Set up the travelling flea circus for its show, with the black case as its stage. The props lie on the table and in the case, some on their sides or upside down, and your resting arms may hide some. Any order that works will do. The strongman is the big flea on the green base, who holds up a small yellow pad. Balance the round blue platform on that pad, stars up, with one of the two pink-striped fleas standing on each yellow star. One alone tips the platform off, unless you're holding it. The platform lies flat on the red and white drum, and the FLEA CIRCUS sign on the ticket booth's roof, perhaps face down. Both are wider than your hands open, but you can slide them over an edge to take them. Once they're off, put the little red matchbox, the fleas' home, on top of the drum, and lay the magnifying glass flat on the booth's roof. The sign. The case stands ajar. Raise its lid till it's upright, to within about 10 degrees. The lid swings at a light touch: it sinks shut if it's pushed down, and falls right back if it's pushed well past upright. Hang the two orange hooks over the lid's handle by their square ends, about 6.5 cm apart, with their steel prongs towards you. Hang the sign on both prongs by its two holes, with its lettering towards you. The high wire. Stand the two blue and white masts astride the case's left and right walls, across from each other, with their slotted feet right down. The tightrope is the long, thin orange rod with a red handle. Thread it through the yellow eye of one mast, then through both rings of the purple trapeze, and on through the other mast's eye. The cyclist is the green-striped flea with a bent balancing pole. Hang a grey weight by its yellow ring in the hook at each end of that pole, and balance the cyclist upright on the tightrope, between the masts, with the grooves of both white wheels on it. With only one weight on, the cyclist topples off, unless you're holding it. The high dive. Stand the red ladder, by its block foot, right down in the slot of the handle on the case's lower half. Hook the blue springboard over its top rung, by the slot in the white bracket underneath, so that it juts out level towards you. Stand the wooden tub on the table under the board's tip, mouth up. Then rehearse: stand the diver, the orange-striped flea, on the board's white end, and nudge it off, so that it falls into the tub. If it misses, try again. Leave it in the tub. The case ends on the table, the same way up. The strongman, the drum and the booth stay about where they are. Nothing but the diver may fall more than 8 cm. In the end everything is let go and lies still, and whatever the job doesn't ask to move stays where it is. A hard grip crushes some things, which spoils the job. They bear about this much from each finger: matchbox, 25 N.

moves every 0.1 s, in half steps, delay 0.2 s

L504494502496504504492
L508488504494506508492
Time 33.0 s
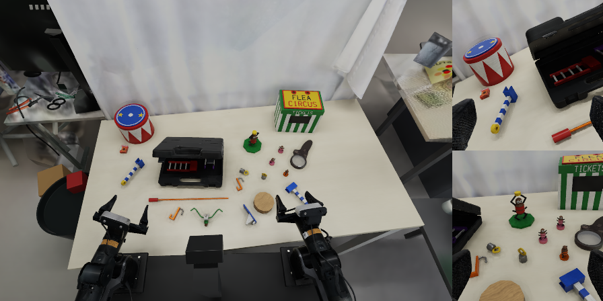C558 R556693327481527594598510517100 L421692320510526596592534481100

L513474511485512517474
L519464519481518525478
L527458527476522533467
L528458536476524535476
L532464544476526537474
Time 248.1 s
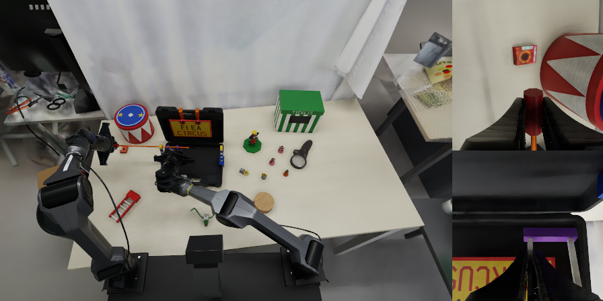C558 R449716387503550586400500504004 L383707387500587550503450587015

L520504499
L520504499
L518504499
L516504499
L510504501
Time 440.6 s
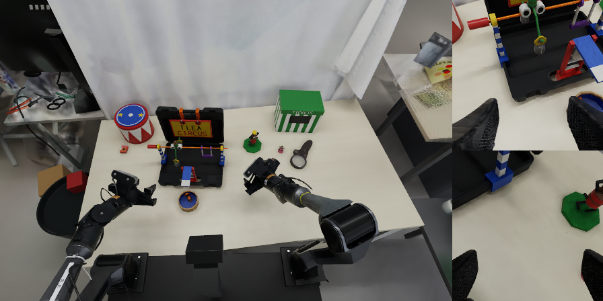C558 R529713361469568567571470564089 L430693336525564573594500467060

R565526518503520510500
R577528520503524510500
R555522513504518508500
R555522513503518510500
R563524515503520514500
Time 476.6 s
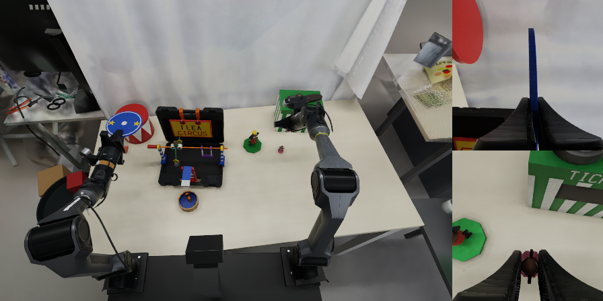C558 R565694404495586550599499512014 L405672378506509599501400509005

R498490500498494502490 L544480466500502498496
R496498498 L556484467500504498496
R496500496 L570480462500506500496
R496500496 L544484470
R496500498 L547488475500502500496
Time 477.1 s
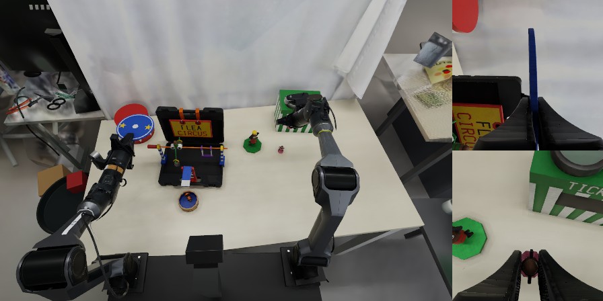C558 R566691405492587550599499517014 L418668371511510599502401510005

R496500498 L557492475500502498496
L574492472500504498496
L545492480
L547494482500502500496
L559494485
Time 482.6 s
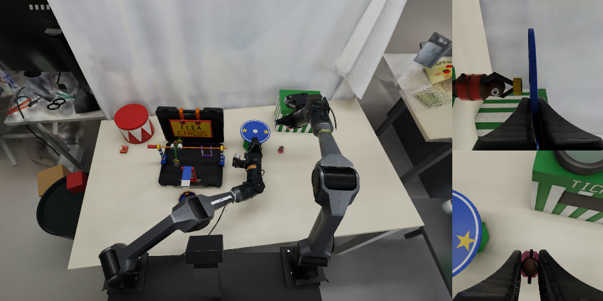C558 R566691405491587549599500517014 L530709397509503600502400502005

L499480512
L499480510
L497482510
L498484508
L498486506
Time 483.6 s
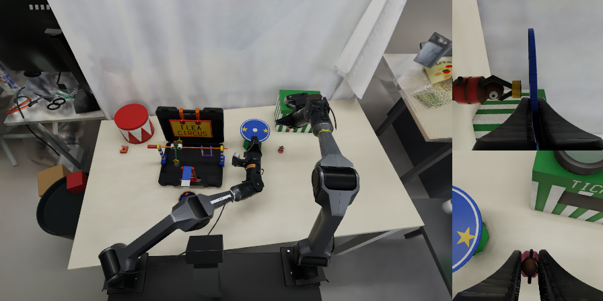C558 R566691405491587549599500517014 L530708398509501600501400501005

hold
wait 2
R486498501500496500490 L500504500
R474498503 L500506500
R448496505500492500490 L500510500
R423498508498488500490 L500516502
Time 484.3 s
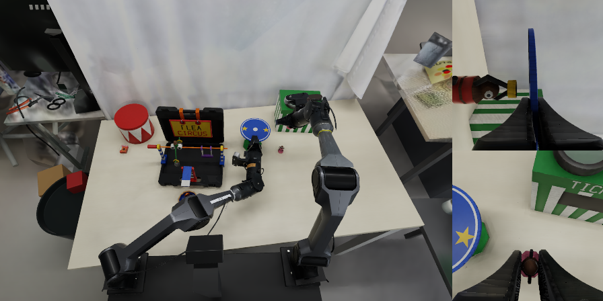C558 R565691405491587549598500517014 L530707398509501600500400501005

R438502505498490498490 L500514502
R436506505498490498490 L500518502
R432506504498490498490 L498522502
R444506505498492498490 L498520502502500500496
R436510505496490498490 L498520502
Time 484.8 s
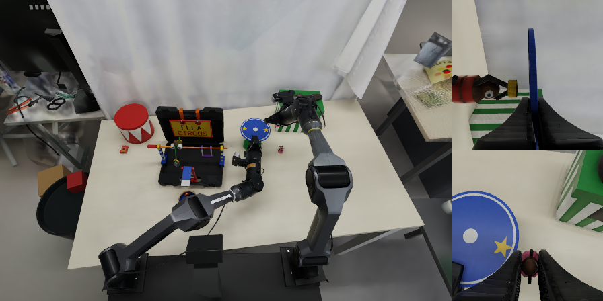C558 R552690407487586549597500525014 L530707398510501600500400501005

R430512506496488498490 L498518502
R442512505498490498490 L496514500
R436518505498490498490 L496512500
R434522506498488498490 L496512502
R444520507498490498490 L496512500
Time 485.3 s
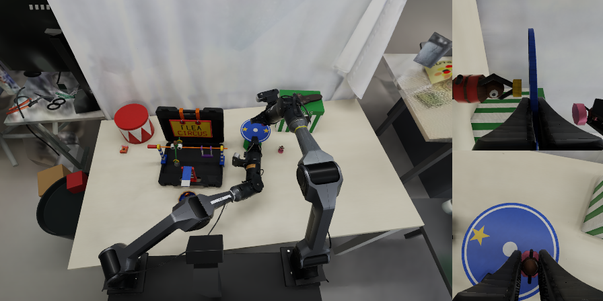C558 R538691408483586547595501533014 L530709398510500599500400500005

R448522507498490498490 L496510500
R454520506498492498490
R458520504498494498490
R464518502498494496490
R478514501
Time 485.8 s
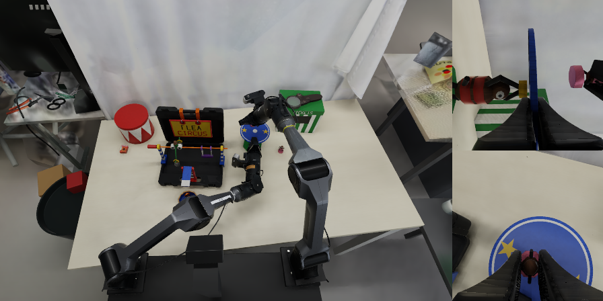C558 R526694410480587546592501540014 L530710398510500600500400500005

R484514501
R488514501
R486514501
R486514501500498498490
R488512501
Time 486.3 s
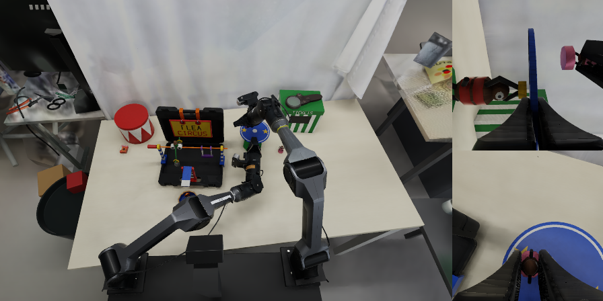C558 R522697410479587545591500542014 L530710398510500600500400500005

R488512503
R488512503
R490510505
R494506506
R498506504
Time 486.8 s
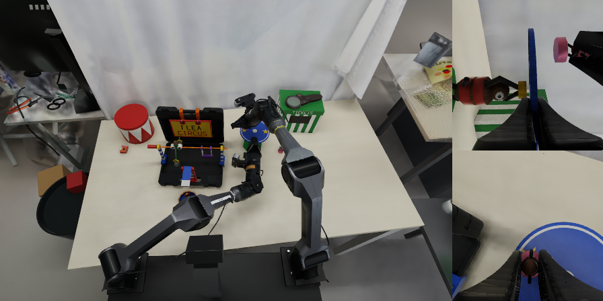C558 R519699410479588543590500543014 L530710398510500600500400500005

R500502504
R498502504
R498504502
R500504500
R500504500
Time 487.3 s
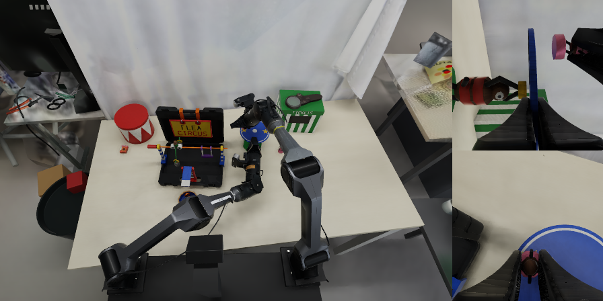C558 R519699411479587545590500543014 L530710398510500600500400500005

R502506500
R500504500
hold
hold
hold
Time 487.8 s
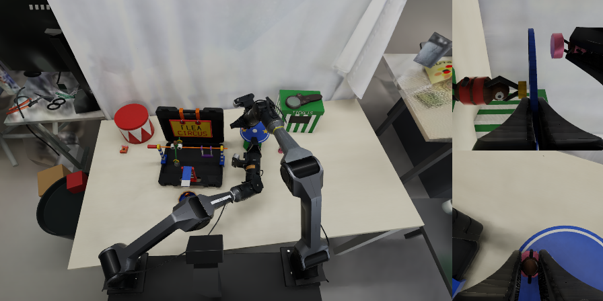C558 R519700411480587545590499543014 L530710398510500600500400500005

hold
R502504500
R502508500
R502514500498500502490
R502516500
R502518500
R500516500
R498510500
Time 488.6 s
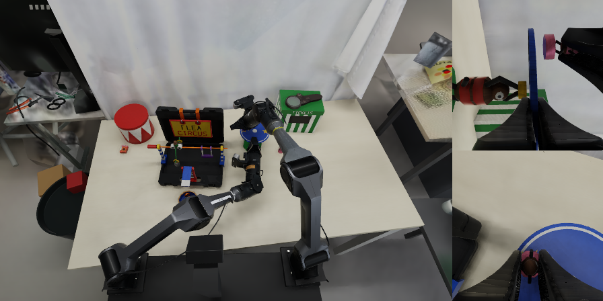C558 R519702411480588544591499542014 L530710398510500600500400500005

R498506502
R500502502500500502509
hold
hold
hold
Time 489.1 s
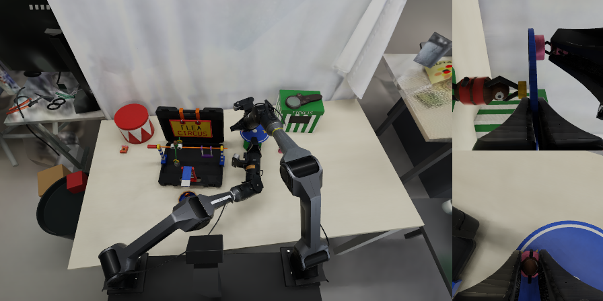C558 R519704411480588544591499542014 L530710398510500600500400500005

hold
R498498500500500502514
R500498500500498502512
R500498500500500500506
hold
hold
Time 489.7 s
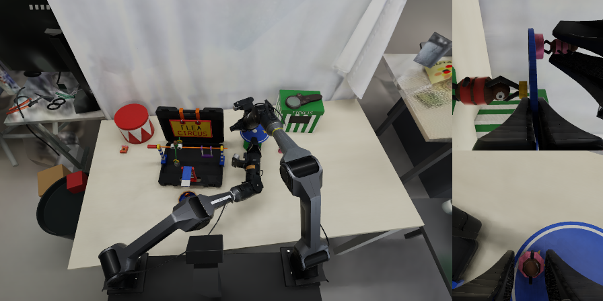C558 R518704410479588544590500543026 L530710398510500600500400500005

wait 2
R502498500
R504488494
R507480488
R511462481
R516450471
R516458471
R513472477
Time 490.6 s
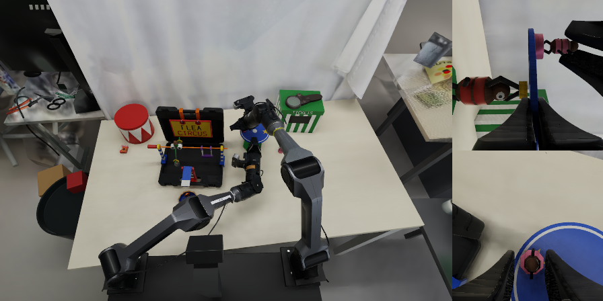C558 R519700409479587545590500543026 L530710398510500600500400500005

R511490483
R509500486
R507502490
R506502492
R506500492
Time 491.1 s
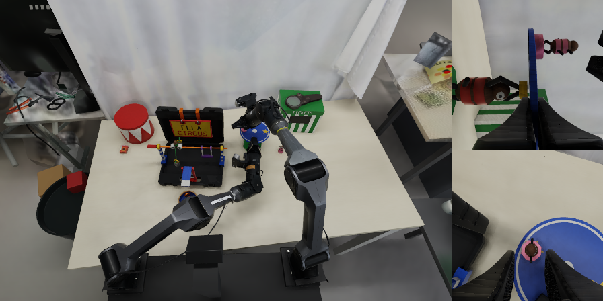C558 R520695407478587545590500543026 L530710398510500600500400500005

R504500494
R504500496
hold
hold
hold
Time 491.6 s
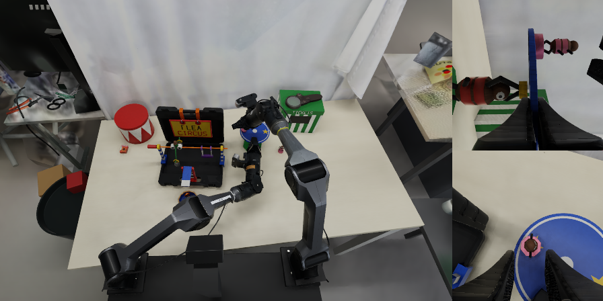C558 R521695406479587544591500542026 L530710398510500600500400500005

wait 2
R512498497502496500500
R526494491
R551490487502490500505
R565486487504486502505
R559486489506486502500
R561492489506486502500
R565498489506484502500
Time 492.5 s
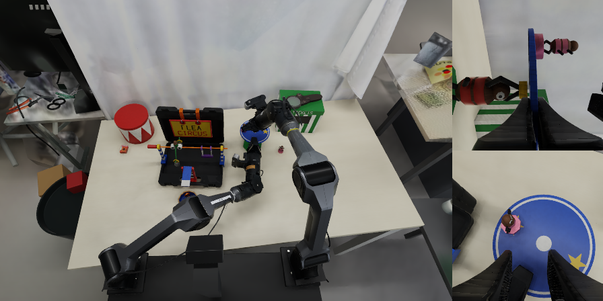C558 R531694403479588542589500546030 L530710398510500600500400500005

R561500491506484502500
R564508493506482502505
R566514494506480502505
R560516495504482502500
R560526495504480502500
